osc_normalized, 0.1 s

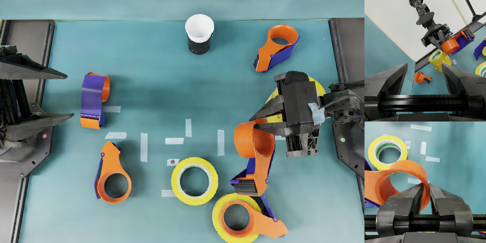R 7 -138 181, 2 69 -73, 99 11 13, 6. L 4 201 327, -1 -100 0, -79 1 -62, 55. Camera -135 -4 679, 28 4 -96, 1 -100 -4

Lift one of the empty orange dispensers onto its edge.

[0.016, 0.043, 0.043, 0.105, 0.024, -0.029, 1.00, 0.000, 0.000, 0.000, 0.000, 0.000, 0.000, -0.77]
